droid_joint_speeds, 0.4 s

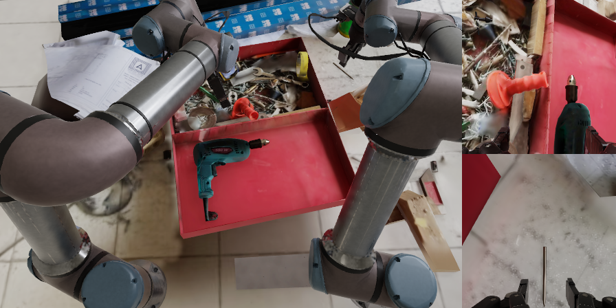R joints 76 -54 82 -118 -90 128, 708 -352 64, 0 0 -100, 64 -77 0, 47. L joints 64 -69 91 -97 -120 231, 496 76 164, -42 -33 -84, -84 -20 50, 87. Camera 3 56 944, 38 0 -92, -2 -100 -1

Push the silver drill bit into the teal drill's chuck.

[0.00, 0.03, 0.04, -0.08, 0.00, 0.00, 0.85, 0.00, 0.00, 0.00, 0.00, 0.00, 0.00, 0.00]
